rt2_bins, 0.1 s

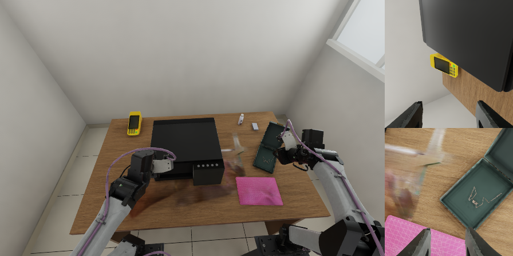R 331 -345 230, 61 15 -77, 24 -97 -1, 26. L 315 236 287, 84 0 -54, -54 0 -84, 41. Camera -80 76 898, 67 -3 -74, -6 -100 -1

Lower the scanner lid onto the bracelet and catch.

0 128 128 128 128 128 128 179 128 128 128 128 128 128 143
